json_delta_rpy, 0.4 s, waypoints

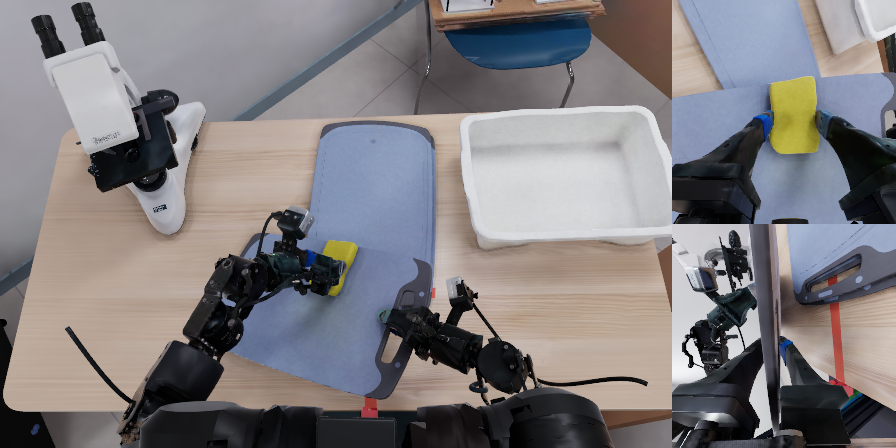R 211 -30 139, 47 78 -42, -16 -39 -91, 7. L 314 61 114, 36 -59 -72, -44 -79 42, 51. Camera -3 1 994, 40 5 -91, -1 -100 -6

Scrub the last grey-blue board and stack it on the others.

{"right": {"position": {"x": 1.2, "y": 0.8, "z": 1.7}, "rotation": {"roll": 0.1, "pitch": -0.4, "yaw": 0.1}, "grip": 0.00}, "left": {"position": {"x": 19.0, "y": 63.7, "z": -34.5}, "rotation": {"roll": 2.8, "pitch": 3.9, "yaw": 7.3}, "grip": 0.11}}
